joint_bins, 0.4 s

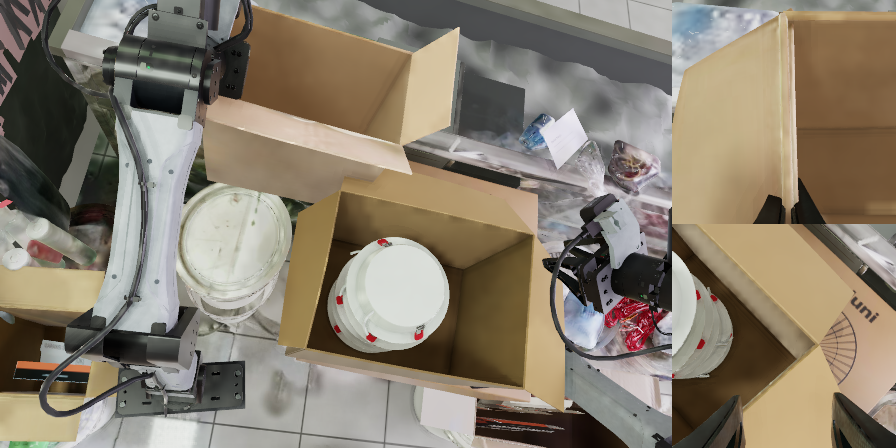R joints 18 51 85 -90 -9 -13, 144 -237 304, 48 32 -82, 56 -83 0, 45. L joints -9 97 121 -72 1 4, 410 245 349, 66 -11 -74, -21 -98 -4, 4. Camera -5 206 892, 31 -19 -93, -6 -98 18

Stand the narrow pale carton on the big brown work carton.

244 119 124 129 176 198 114 92 135 138 124 107 104 0
